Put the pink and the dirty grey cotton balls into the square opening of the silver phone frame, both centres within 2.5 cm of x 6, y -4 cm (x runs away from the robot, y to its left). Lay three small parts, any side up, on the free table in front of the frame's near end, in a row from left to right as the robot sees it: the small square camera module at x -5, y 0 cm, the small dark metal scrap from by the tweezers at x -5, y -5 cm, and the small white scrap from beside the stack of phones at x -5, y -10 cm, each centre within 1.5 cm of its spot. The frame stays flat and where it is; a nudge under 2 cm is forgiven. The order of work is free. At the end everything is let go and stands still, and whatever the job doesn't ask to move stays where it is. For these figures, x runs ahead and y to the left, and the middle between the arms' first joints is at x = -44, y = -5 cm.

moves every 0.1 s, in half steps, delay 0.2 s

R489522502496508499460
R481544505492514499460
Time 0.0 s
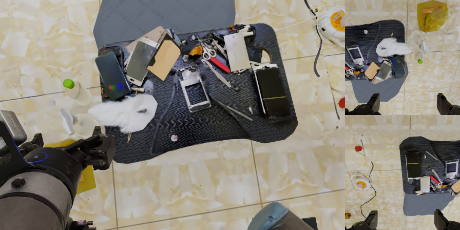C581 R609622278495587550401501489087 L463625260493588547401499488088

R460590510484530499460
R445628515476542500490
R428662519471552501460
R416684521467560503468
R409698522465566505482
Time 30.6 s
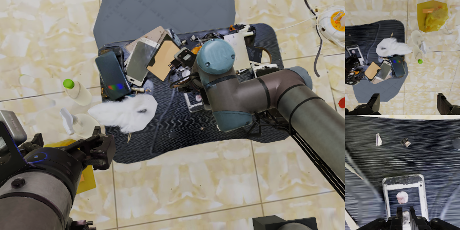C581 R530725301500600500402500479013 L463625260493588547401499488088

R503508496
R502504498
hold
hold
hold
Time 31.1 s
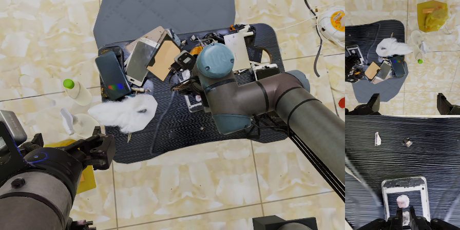C581 R530727300500600500402500479013 L463625260493588547401499488088

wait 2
R500500500500500500514
R500500500500500500507
R499478504500500500507
R499458508500500500507
R495448556500496500500
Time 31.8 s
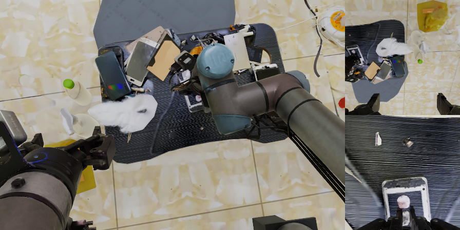C581 R530727300500600500402500479016 L463625260493588547401499488088

R491444604500490500500
R488458652500484500500
R486474686500480500500
R484486700500478500500
R485494706500476500500
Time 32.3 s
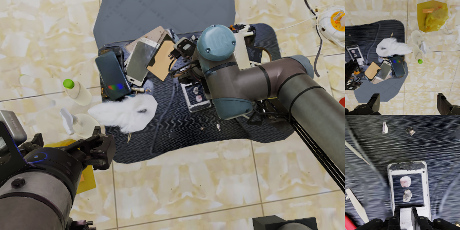C581 R529721313500600500403500475020 L463625260493588547401499488088

R486498688500478500500
R487500668500480500500
R491500632500484500500
R492500600500488500500
R495500566500492500500
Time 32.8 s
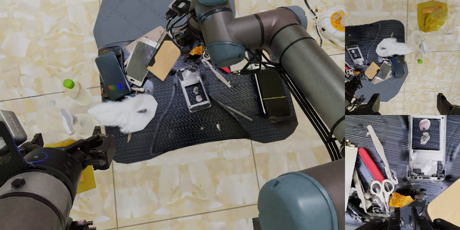C581 R527720341500600500407500464020 L463625260493588547401499488088

R498500540
R498500522
R498500510
R499500504
hold
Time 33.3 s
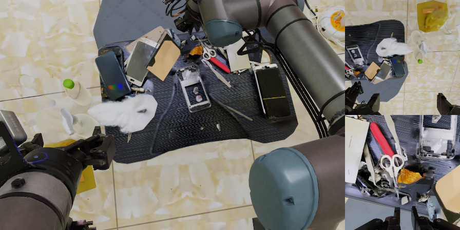C581 R526720349500600500408500461020 L463625260493588547401499488088

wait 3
R500514498
R501528496
R501538496
R501546496
R501542496
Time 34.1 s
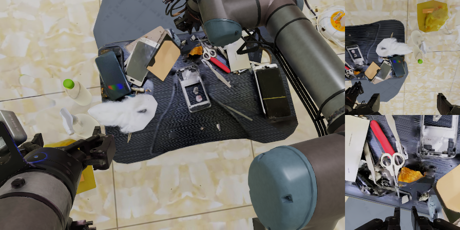C581 R526721350500600500408500461020 L463625260493588547401499488088

R500536498
R500528498
R500520498
R500514498
R500508498
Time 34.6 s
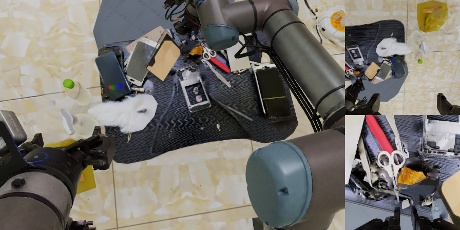C581 R526727349500600500408500461020 L463625260493588547401499488088

R500504500
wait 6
R503500494
R504500490
R504500490
R504500490
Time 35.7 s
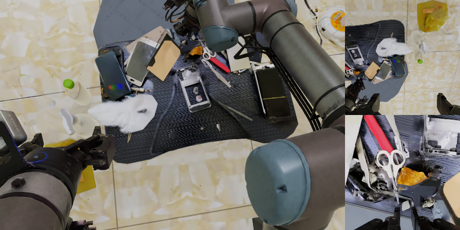C581 R526728349500600500408500461020 L463625260493588547401499488088

R503500492
R503500494
R503500496
hold
hold
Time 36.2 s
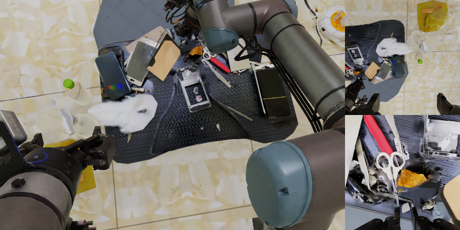C581 R527728348500600500408500461020 L463625260493588547401499488088

hold
R503500494
R503500492
R503500492
R503500492
R503500494
R501500496
R501500496
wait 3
R501500496498500500480
R501500496498500500480
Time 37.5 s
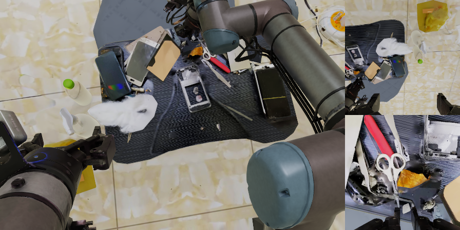C581 R527728348500600501408500461020 L463625260493588547401499488088

R500500498498500500480
hold
R500494498500500500489
R500494498500500500489
R500494500500500500489
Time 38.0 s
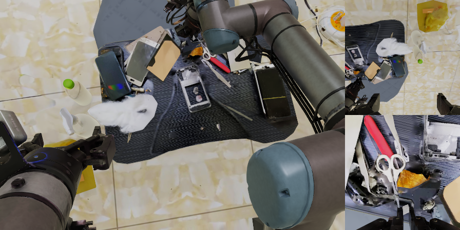C581 R527728347500600500408500461011 L463625260493588547401499488088

R500494500
R500494500
R500494500
R493478507
R488460514
R485434481
R485414445
R488426387
R490444336
